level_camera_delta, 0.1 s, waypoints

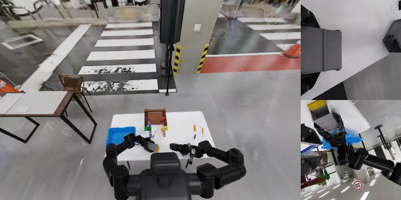R 159 1167 418, -96 12 27, -2 -93 36, 21. L -5 1353 467, 69 70 -17, -24 1 -97, 72. Camera 1376, -2 76 65, 100 3 0

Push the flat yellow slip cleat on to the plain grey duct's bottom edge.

R502503502491505504499 L500500500500500500460
